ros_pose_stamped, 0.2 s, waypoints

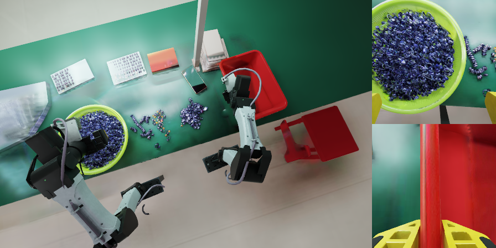R 304 -387 126, 52 -27 -81, -2 -95 31, 15. L 269 272 316, 48 1 -88, -1 -100 -1, 94. Camera 65 -40 956, 19 -8 -98, -37 -93 0
right_pose: {position: {x: 0.3037, y: -0.3871, z: 0.1260}, orientation: {x: 0.950, y: 0.034, z: 0.270, w: 0.154}}
right_gripper: {position: 0.0155}
left_pose: {position: {x: 0.2694, y: 0.2718, z: 0.3158}, orientation: {x: -0.969, y: 0.005, z: -0.249, w: 0.004}}
left_gripper: {position: 0.0940}

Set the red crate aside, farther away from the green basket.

right_pose: {position: {x: 0.3076, y: -0.4188, z: 0.1436}, orientation: {x: 0.942, y: 0.051, z: 0.283, w: 0.171}}
right_gripper: {position: 0.0000}
left_pose: {position: {x: 0.2695, y: 0.2718, z: 0.3159}, orientation: {x: -0.968, y: 0.005, z: -0.249, w: 0.004}}
